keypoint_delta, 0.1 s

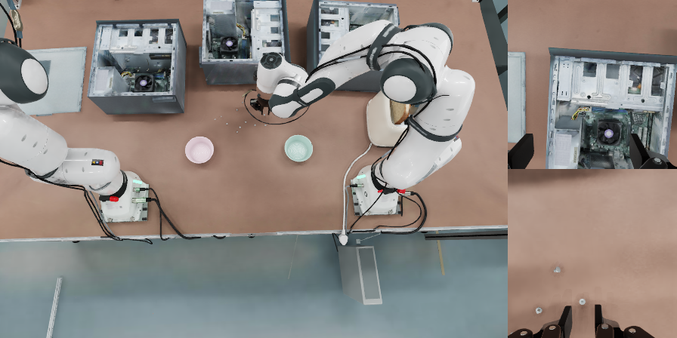R 63 1108 562, 1 100 -1, 100 -1 -5, 26. L -552 679 812, 1 100 8, 99 -1 10, 89. Camera 1144, 1 97 26, 100 -1 0

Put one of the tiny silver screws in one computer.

R498508501495499501504499500
